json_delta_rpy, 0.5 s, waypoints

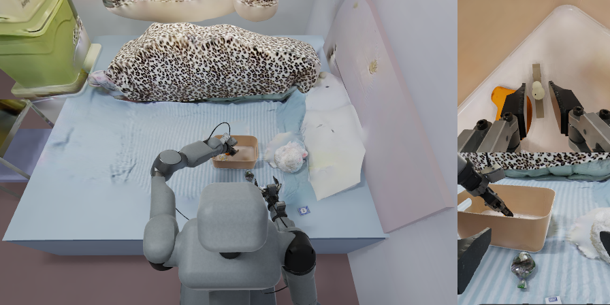R 416 -190 210, 95 16 -28, 17 -99 1, 98. L 683 -44 45, 39 -39 -83, -72 -69 -1, 22. Camera -133 11 1383, 51 -1 -86, 0 -100 1

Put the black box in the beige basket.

{"right": {"position": {"x": -39.8, "y": 50.2, "z": -40.0}, "rotation": {"roll": -3.8, "pitch": 23.0, "yaw": -1.2}, "grip": 0.69}, "left": {"position": {"x": -9.7, "y": 80.0, "z": 100.0}, "rotation": {"roll": -0.8, "pitch": 0.3, "yaw": 0.3}, "grip": 0.23}}
